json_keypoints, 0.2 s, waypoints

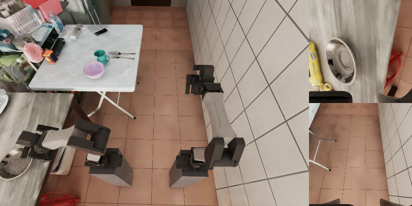R 337 -243 209, 72 2 -70, 2 -100 -1, 74. L -28 564 93, -2 64 -77, 6 -76 -64, 73. Camera -189 -29 903, 54 1 -84, 2 -100 1
{"right": {"points": [250.6, -245.4, 292.5, 335.8, -195.9, 209.5, 337.6, -289.9, 208.5]}, "left": {"points": [-25.9, 486.8, 185.0, -25.4, 528.3, 63.1, -30.9, 599.6, 123.2]}}

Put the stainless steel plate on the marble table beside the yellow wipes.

{"right": {"points": [250.6, -245.4, 292.6, 335.8, -195.9, 209.4, 337.6, -289.9, 208.5]}, "left": {"points": [-23.5, 487.0, 199.4, -23.7, 534.0, 79.4, -30.4, 602.6, 142.9]}}
